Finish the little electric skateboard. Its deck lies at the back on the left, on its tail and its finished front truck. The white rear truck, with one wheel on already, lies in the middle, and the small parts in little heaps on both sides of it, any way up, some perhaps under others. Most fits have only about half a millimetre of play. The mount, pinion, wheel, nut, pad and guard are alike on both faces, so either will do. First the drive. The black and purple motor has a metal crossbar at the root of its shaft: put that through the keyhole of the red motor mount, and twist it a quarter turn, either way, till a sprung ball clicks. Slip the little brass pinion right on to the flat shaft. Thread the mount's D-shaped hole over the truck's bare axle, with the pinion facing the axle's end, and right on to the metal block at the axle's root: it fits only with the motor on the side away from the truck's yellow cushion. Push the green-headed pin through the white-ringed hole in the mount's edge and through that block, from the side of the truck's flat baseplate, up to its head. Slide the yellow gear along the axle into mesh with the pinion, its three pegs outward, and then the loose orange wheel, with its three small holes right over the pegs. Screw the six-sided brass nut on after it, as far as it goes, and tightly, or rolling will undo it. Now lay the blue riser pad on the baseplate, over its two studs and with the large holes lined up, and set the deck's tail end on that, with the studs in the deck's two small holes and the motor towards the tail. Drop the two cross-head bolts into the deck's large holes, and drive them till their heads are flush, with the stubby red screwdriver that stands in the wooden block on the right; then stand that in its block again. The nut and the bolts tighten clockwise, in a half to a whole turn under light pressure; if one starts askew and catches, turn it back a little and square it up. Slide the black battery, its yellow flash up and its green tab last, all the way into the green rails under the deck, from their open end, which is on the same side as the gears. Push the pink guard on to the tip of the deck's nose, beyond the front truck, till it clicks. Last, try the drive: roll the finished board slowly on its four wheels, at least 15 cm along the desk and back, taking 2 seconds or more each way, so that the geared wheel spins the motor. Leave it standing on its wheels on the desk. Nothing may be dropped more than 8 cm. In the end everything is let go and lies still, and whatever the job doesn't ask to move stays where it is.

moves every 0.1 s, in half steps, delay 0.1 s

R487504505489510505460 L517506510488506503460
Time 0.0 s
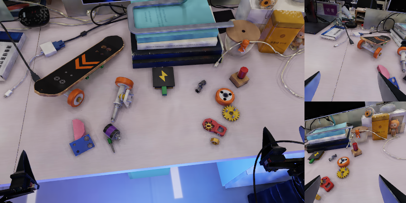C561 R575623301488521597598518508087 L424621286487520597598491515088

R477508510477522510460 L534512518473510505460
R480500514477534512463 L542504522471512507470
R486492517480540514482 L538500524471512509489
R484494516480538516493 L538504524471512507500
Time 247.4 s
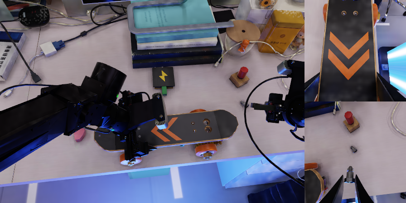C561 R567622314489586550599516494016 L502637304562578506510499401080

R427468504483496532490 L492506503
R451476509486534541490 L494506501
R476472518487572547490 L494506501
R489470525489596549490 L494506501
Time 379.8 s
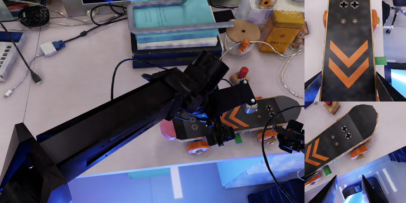C561 R575623295495587549591524467036 L546636313561578510515501401080

L496508500
L496508500
L496506500
L496506500
L498506498
L498506498
L496506500
L490506497
L485506494
L483508494
L483508494
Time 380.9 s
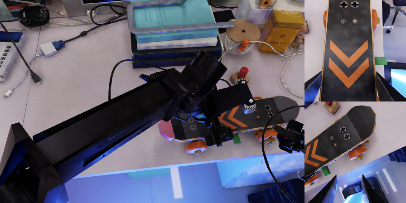C561 R575623295495587549591524467036 L545636312561578510515501401080

L477506494
L469508493
L465508492
L465508492
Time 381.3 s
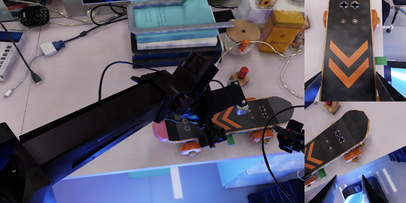C561 R575623295495587549591524467036 L540636311562578510515501401080

L465506492
L465508490
L467508490
L467506492
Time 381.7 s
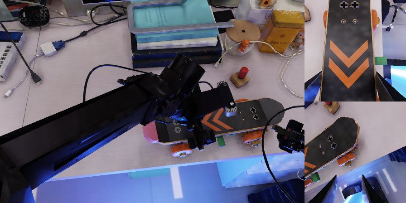C561 R575623295495587549591524467036 L534636311562578510515501401080

L465506492
L465506490
L465508490
L467506492
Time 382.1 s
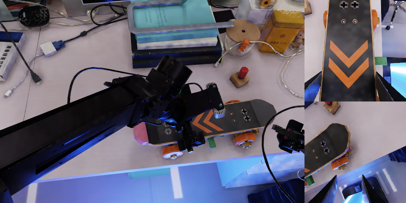C561 R575623295495587549591524467036 L529636310562578510515501401080

L467506490
L467506490
L467506490
L465506492
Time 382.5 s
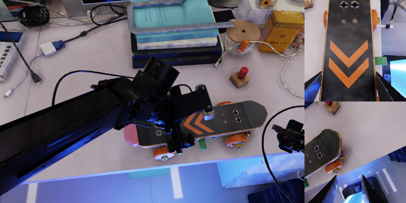C561 R575623295495587549591524467036 L523636309562578510515501401080

L465506490
L467506490
L467506490
L467506490
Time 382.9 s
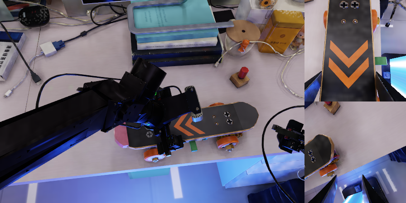C561 R575623295495587549591524467036 L517636308562578510515501401080

L465506490
L465506490
L467506490
L467506490
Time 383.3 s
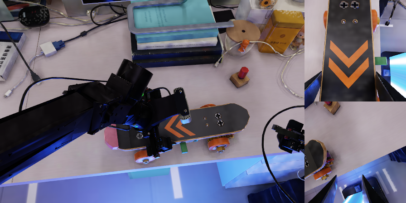C561 R575623295495587549591524467036 L511636307562578510515501401080

L467506492
L465506492
L467506492
L471506493
